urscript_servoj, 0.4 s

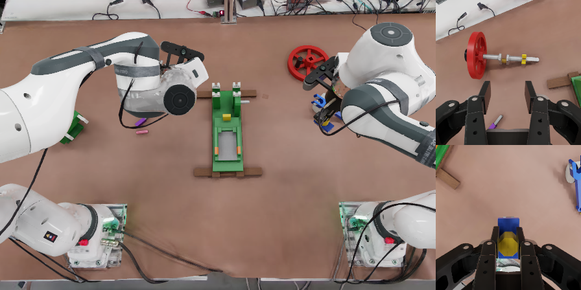R joints 20 -32 17 -144 11 113 -7, 288 -278 302, -4 0 -100, 63 -78 -2, 23. L joints -28 -6 -18 -133 60 134 -74, 480 195 302, 70 20 -68, -10 -92 -37, 45. Camera -47 30 1042, 33 2 -94, -1 -100 -3
servoj([0.3567, -0.5505, 0.3037, -2.5187, 0.1931, 1.9664, -0.1287]) # right
rq_move(189) # right
servoj([-0.4814, -0.1082, -0.3187, -2.3262, 1.0480, 2.3468, -1.2845]) # left
rq_move(123) # left

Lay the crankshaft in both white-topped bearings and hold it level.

servoj([0.3552, -0.5629, 0.3068, -2.5282, 0.1759, 1.9819, -0.1222]) # right
rq_move(255) # right
servoj([-0.4386, 0.0705, -0.2736, -2.1275, 0.8738, 2.2494, -1.0289]) # left
rq_move(124) # left
